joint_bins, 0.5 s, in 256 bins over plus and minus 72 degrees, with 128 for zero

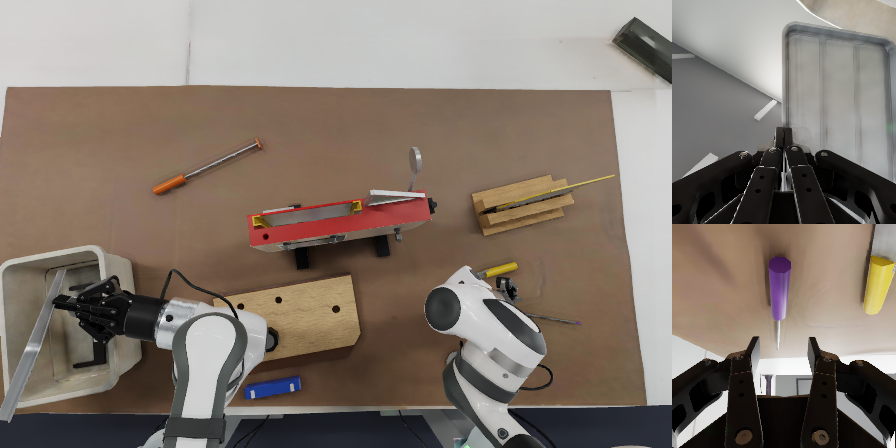R joints 35 -4 -13 -147 -42 110 -31, 361 -411 70, -9 -71 -69, 99 -13 0, 47. L joints 46 -33 -82 -149 61 98 18, 403 460 265, 21 97 14, -87 25 -43, 4. Camera 451 16 885, 13 -3 -99, -1 -100 3

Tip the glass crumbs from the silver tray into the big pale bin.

128 128 128 128 128 128 128 138 127 130 129 128 129 127 128 0
